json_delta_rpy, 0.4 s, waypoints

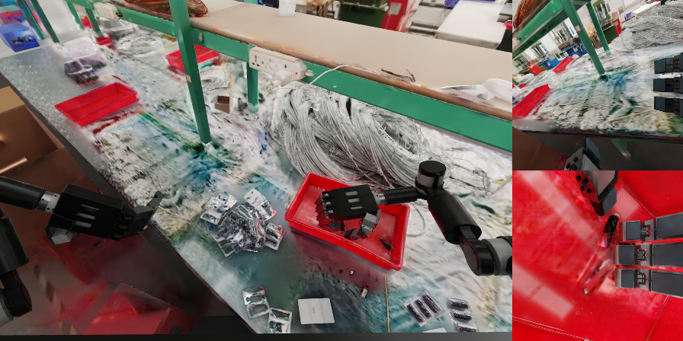R 475 -287 4, -1 -15 -99, -59 -80 13, 24, tips -111 -69 127, -99 -98 118, -71 -111 119, -51 -134 117. L 464 420 198, 89 31 -35, 31 -95 -5, 114, tips -111 41 144, -161 174 130, -136 197 129, -109 215 122. Base. Camera 41 -2 768, 70 1 -72, 0 -100 -1

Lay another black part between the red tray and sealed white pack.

{"right": {"position": {"x": -0.8, "y": 0.5, "z": 10.3}, "rotation": {"roll": 1.9, "pitch": -3.1, "yaw": -0.1}, "grip": 0.31, "thumb": {"thumb_x": -0.2, "thumb_y": 4.2, "thumb_z": 3.5}, "index": {"index_x": -6.4, "index_y": -8.7, "index_z": 7.0}, "middle": {"middle_x": -7.9, "middle_y": -11.3, "middle_z": 7.1}, "ring": {"ring_x": -6.7, "ring_y": -10.1, "ring_z": 5.2}}, "left": {"position": {"x": -1.0, "y": 1.0, "z": -0.1}, "rotation": {"roll": 0.3, "pitch": -0.1, "yaw": 0.0}, "thumb": {"thumb_x": -0.1, "thumb_y": 0.0, "thumb_z": 0.0}, "index": {"index_x": 0.2, "index_y": -0.2, "index_z": 0.1}, "middle": {"middle_x": 0.6, "middle_y": -0.7, "middle_z": 0.4}, "ring": {"ring_x": 0.1, "ring_y": -0.2, "ring_z": 0.1}}, "base": {"forward": -0.2, "left": 0.1, "turn_left": 0.0}}
